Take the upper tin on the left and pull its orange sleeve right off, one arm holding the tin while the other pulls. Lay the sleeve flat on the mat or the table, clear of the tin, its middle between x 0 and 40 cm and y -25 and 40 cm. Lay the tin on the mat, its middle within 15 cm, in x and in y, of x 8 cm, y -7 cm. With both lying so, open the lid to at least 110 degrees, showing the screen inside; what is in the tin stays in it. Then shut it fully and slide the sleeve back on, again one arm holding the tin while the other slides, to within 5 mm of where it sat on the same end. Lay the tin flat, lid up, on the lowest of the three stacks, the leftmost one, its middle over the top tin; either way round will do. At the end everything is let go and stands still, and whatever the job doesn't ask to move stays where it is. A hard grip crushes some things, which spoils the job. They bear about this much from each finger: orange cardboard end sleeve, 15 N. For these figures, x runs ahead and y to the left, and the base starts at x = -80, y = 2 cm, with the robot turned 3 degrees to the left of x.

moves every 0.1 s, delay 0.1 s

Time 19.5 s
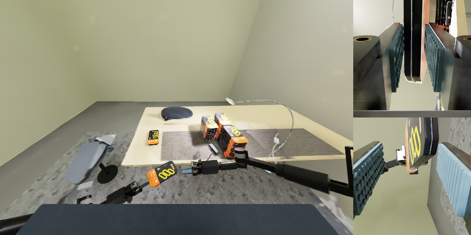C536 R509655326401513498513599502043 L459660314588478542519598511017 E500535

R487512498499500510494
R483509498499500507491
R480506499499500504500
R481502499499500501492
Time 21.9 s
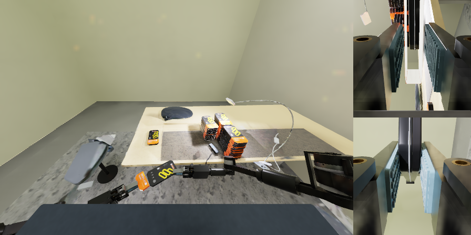C536 R496660326400501500501600500014 L444659310585501553499600501017 E500536

R509504510500518500490 L486498533496473503500
R514506512499524500490 L487497535495471503500
R516507514499528500490 L489496533494472502500
R517509514497529500490 L487499539492473502500
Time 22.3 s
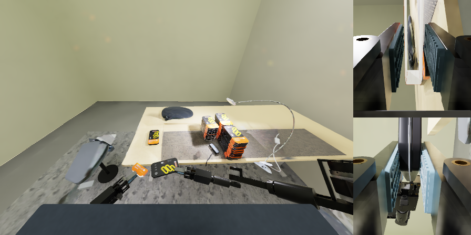C536 R500661331404500529500600503014 L437658325556508582494600494016 E500536

R518509514497529500490 L490500543491474502500
R517509514497530501490 L494500550489477501500
R516508513497529501490 L495502557486479501500
R516509512497529501490 L496504556486481501500
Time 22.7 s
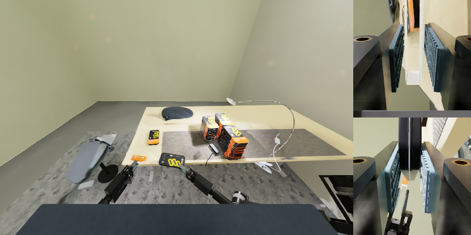C536 R507664338426500567502600502014 L431659345521523595494597477016 E500536

R516508512498529502490 L498505554487483499500
R513509509498526502490 L501508541491489499500
R511510509498523501490 L503510530494493499500
R506511506498516501490 L502510518497497499500
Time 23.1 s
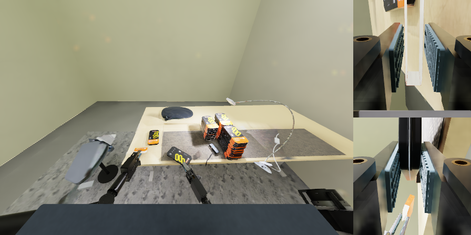C536 R514667343459500591501600501014 L430663365501539592499592461016 E500536

R503512503499510501490 L501510509498499499500
R501510501499505500490 L501506505497500500514
R500510499 L502501503496500500500
R500506499500500500520 L501498501493500500513
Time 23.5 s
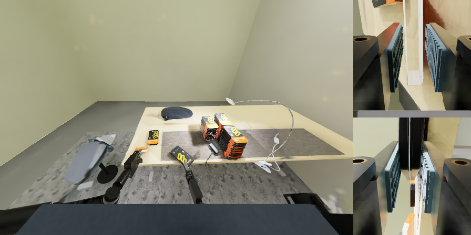C536 R516671345472500596500600499014 L430667369498543590500590457021 E500536

R500503499500500500520 L501496500491500499507
R499502499500500500518 L500496497490500499510
R500502499499500500505 L500496495490500499510
R501502495 L503493491495501499514
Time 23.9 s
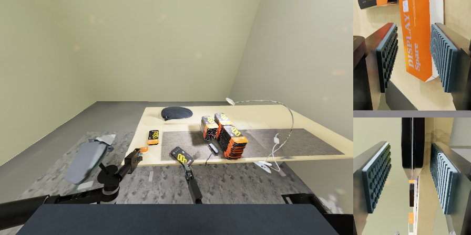C536 R515672345472500596499600500032 L430666368499555583500583445028 E500536

R502501490 L504489487500501500511
R505501483 L516488484505503500514
R507501477 L528487484508506499511
R512500482498499498493 L545489483508511498512
